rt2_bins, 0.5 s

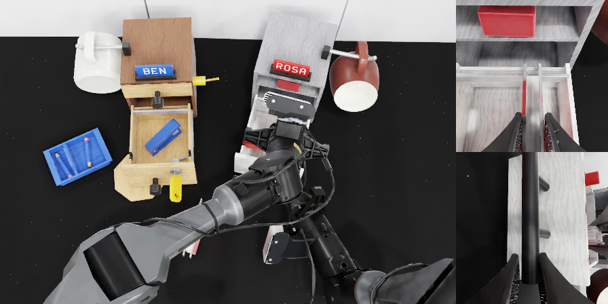R 302 -133 51, 86 30 -40, 46 -13 88, 13. L 413 -133 89, 69 -19 -70, -26 -97 1, 16. Camera 22 -14 884, 40 -1 -92, -2 -100 0

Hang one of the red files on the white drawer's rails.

0 128 128 128 128 128 128 255 128 128 128 128 128 128 255
